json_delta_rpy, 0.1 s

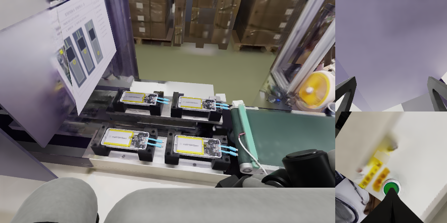R 168 -91 176, -16 31 -94, 89 46 0, 0. L 162 463 503, 91 25 -32, -34 3 -94, 89. Base. Camera 62 59 676, 69 -1 -72, 0 -100 1

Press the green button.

{"right": {"position": {"x": 0.0, "y": -0.5, "z": -0.3}, "rotation": {"roll": 0.0, "pitch": 0.1, "yaw": -0.2}}}
